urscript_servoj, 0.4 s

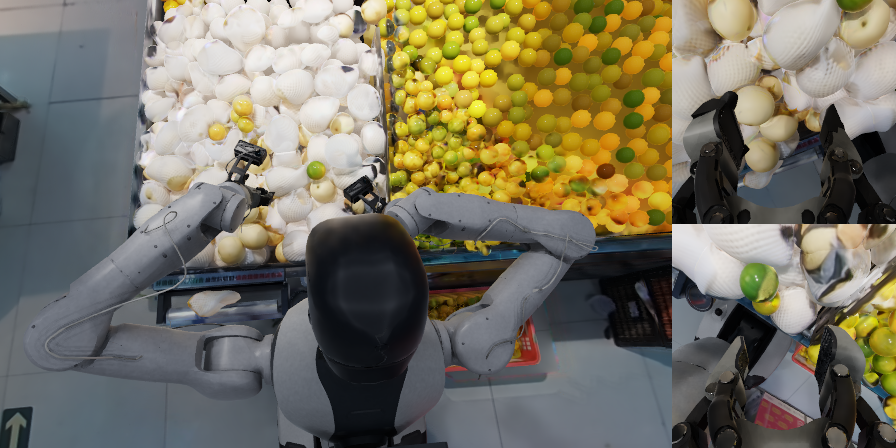R joints 18 -40 7 -130 13 48 76, 312 -82 197, 22 27 -94, 57 -82 -10, 64. L joints 101 35 -124 -125 -34 23 -47, 410 205 260, 48 -17 -86, -42 -91 -6, 66. Camera 22 31 1172, 29 -2 -96, -9 -100 -1
servoj([0.3145, -0.7050, 0.1178, -2.2733, 0.2294, 0.8418, 1.3240]) # right
rq_move(120) # right
servoj([1.7676, 0.6050, -2.1626, -2.1851, -0.5922, 0.3942, -0.8220]) # left
rq_move(114) # left

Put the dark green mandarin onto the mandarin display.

servoj([0.2475, -0.8916, -0.0291, -2.2094, 0.2280, 0.9129, 1.1577]) # right
rq_move(125) # right
servoj([1.6291, 0.3942, -2.0181, -2.1173, -0.3776, 0.2444, -0.9955]) # left
rq_move(111) # left
